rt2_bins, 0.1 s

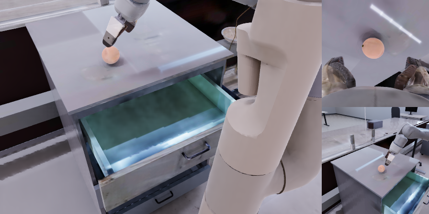R 478 125 103, 35 29 -89, -59 81 4, 104. Camera -255 369 511, 65 -35 -68, -48 -88 0

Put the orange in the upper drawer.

0 129 128 126 128 128 128 91
